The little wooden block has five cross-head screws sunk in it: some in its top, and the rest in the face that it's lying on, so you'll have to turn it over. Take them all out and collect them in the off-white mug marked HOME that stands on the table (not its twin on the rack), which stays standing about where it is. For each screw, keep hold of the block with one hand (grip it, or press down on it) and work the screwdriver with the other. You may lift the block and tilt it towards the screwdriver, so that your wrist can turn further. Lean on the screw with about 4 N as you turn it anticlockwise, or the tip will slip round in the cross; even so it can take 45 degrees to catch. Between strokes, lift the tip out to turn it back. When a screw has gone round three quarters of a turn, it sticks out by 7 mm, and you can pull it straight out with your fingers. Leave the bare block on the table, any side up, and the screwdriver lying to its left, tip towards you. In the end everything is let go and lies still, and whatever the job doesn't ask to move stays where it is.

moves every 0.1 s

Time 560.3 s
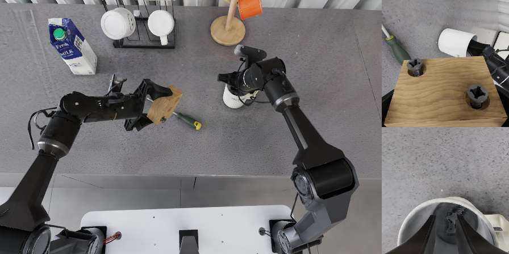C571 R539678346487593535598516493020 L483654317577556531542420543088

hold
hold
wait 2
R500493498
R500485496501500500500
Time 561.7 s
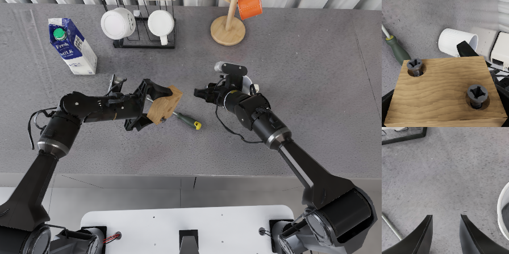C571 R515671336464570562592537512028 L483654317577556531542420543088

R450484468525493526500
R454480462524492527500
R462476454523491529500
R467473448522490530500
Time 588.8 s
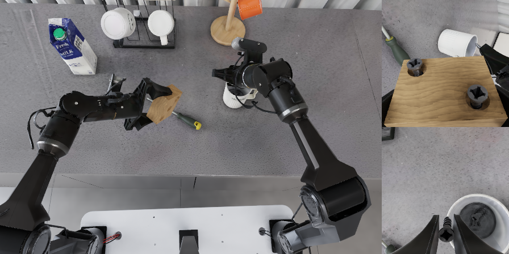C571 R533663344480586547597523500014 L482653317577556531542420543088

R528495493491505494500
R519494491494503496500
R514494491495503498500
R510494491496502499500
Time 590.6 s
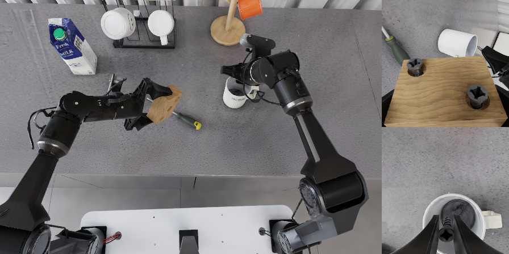C571 R539663344486590542598518496014 L483653317577556531542420543088

R502525497493501499500
R501538499491501499500
R501536500493501499500
R501528500495501500500
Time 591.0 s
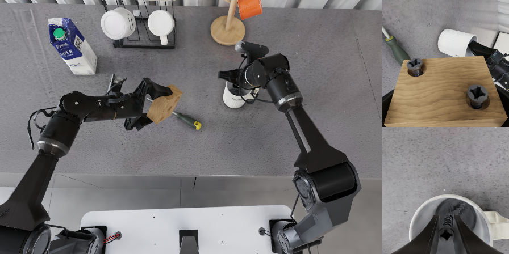C571 R538674345488592536599515495014 L483653317577556531542420543088

R501515499
R501508498
R502503496499501501514
R502500494498501501506
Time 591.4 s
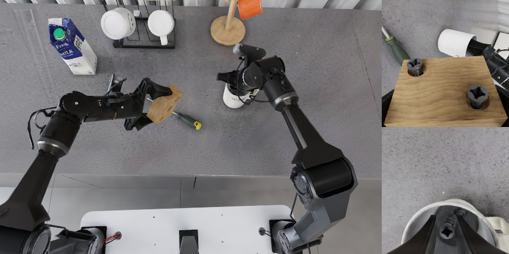C571 R538678346488593536599515495021 L483653317577556531542420543088

R502498494
R503498494
R503497493
R502497493
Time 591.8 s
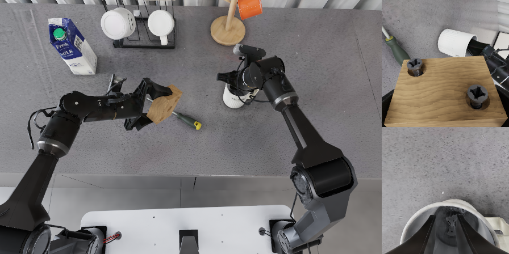C571 R538678346488593536599515495020 L483653317577556531542420543088

R502497493
R502497493
R502497493
R502497493
R502497493
R502497494
R502497494
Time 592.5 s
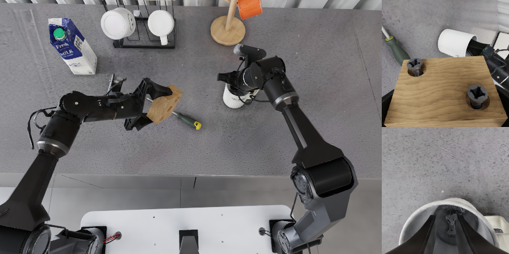C571 R538678346487593535599516494020 L483653317577556531542420543088

R501497495
R501496496
R501496496
R501496496
R501496496
R501496496
R501496496
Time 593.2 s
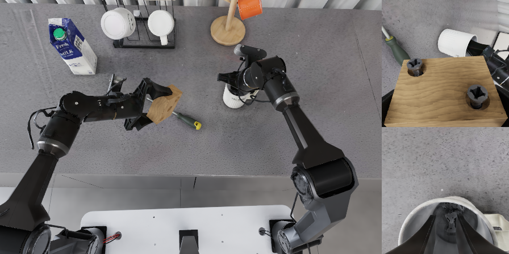C571 R539678345487593534599516494020 L483653317577556531542420543088

R501497497
R500499498
hold
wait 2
L501502501505503503490
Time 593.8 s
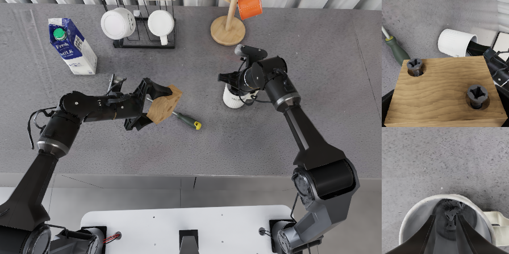C571 R539677345487593534599516494020 L483653317577556531542420542088

L501504501510506506490
R500494499501501500500 L502509502523514515490
R499487497502501501500 L502513505534520522490
R495471492504504505500 L503514508545526530490
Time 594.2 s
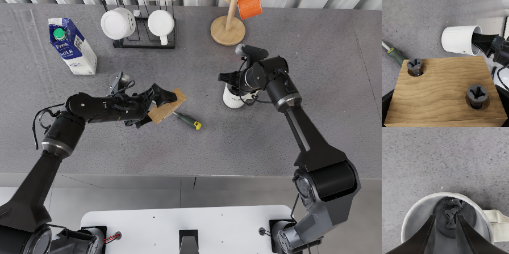C571 R539675344487593535598516493020 L484656316573560531559421514088

R492457488505507508500 L503514510551531534490
R475450481503518520506 L503512511554534536490
R460447476501527531506 L503510512555535537490
R446453472496535541507 L503506513555536538490
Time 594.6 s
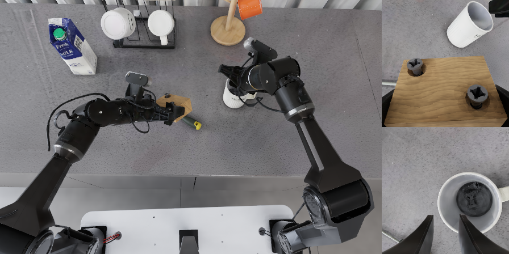C571 R532660337476588541589537473027 L487661317564567537575457449088

R441459470492538546500 L503502514556536538490
R443468471487538547500 L505497515556536538490
R445472474484536546500 L506493516556536538490
R452480482485529539500 L505489515550531533490
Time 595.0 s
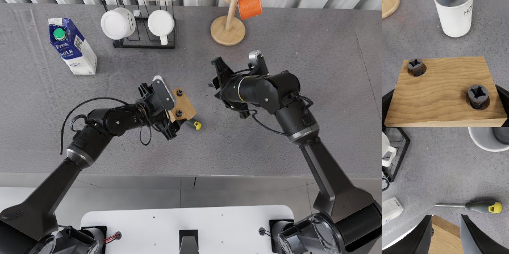C571 R516649326455578543545561435029 L490663318557569546546520413088

R458488489487523533500 L504487515544526528490
R467495498491515523500 L502487514534518520490
R473499503494511517500 L500486513527511515490
R480500505497507511500 L498487513520506509490
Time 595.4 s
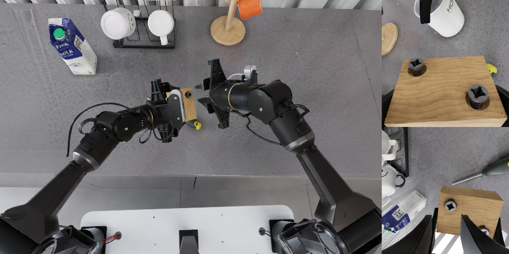C571 R508647322446572543518560422029 L491663320554567550516551415088

R484502507498505508500 L497487513517503506490
R488502507500503505500 L496487513514500503490
R490502508500502504500 L496487513511498501490
R491502508501501503500 L496488512510498500490
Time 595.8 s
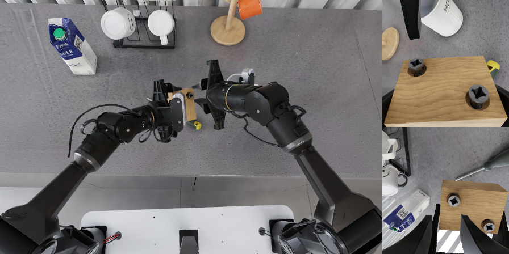C571 R506647322445571544514559421029 L492663320554567551510555417088

R492502508501501503500 L495487512510497500490
R492502508 L495487512510497500490
R492502507 L496487513509497499490
R492502507 L496486513509497499490
R492502507 L495486513509497499490
R492502508 L496486513509497499490
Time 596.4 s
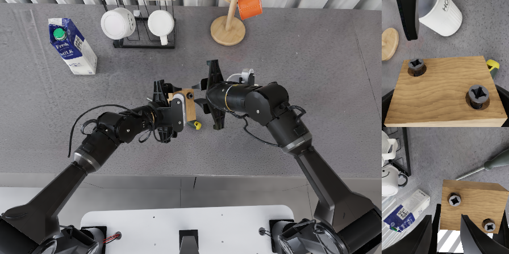C571 R506647322445571544514560421029 L491663320554567551510555417088

R492502508 L495486513509497499490
R494503507 L495486513509497499490
R495503506 L495486513509497499490
R495503506 L495487513509496499490
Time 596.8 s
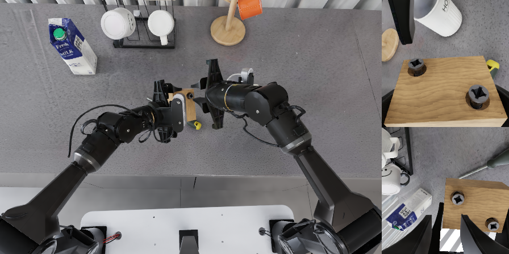C571 R505646323444570545513560421029 L492663320554567551509556417088

R495504506 L495487513509496499490
R495504506 L495486513509496499490
R495504506 L495487513509496499490
R495504506 L495487513509497499490
R495504506 L495486513509497499490
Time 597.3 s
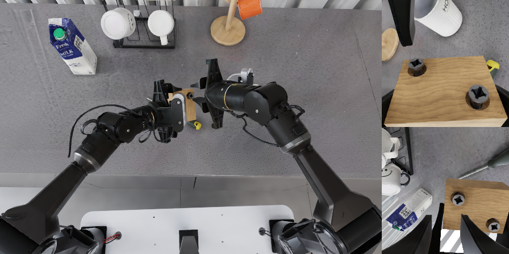C571 R505647323444570545512560421029 L492663320554567551509556417088

R496503504 L495487513509497500490
R497501502 L495487513509496499490
L495487513509496499490
L495487513509496499490
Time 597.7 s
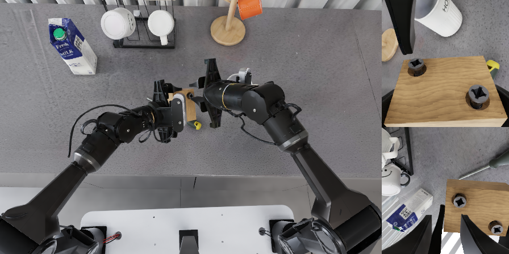C571 R504648324444570545512560421029 L492663320554567551510556417088

L495487513509496499490
L495487513509496499490
R498505502499500500500 L495487513509497499490
R497511503497500500500 L495487513509497499490
R494520506496500500500 L495487513509497500490
R493526507495501500500 L495487513509496499490
R493524506496501499500 L495487513509496499490
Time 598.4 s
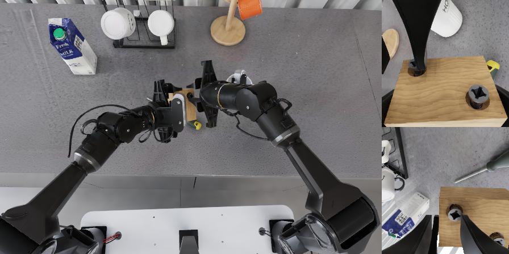C571 R502654326444572542511556418029 L492663320554567551509556417088

R494518505497500499500 L495487513509496499490
R496511503 L495487513509496499490
R498506501 L495487513509496499490
R500502500499500500495 L495487512509496500490
